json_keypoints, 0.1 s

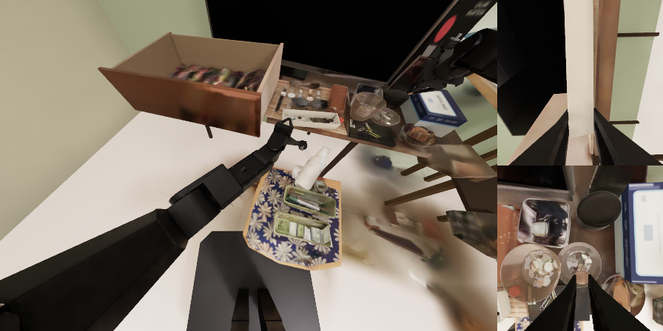R 710 -573 143, 42 -14 -90, -31 -95 1, 15. L 672 -142 22, 89 -46 0, 0 1 -100, 30. Base. Camera 219 25 437, 51 0 -86, 0 -100 0
{"right": {"points": [659.9, -555.6, 250.7, 715.2, -556.0, 142.7, 704.4, -589.3, 143.0]}, "left": {"points": [565.7, -86.3, 22.8, 672.2, -141.4, -2.7, 672.3, -141.7, 47.1]}, "base": [0.0, 0.0, 0.000]}

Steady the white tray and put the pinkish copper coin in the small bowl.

{"right": {"points": [659.2, -557.7, 251.9, 714.0, -560.5, 144.1, 704.6, -588.9, 144.2]}, "left": {"points": [564.7, -87.5, 20.8, 671.2, -142.8, -0.6, 671.3, -142.8, 41.5]}}
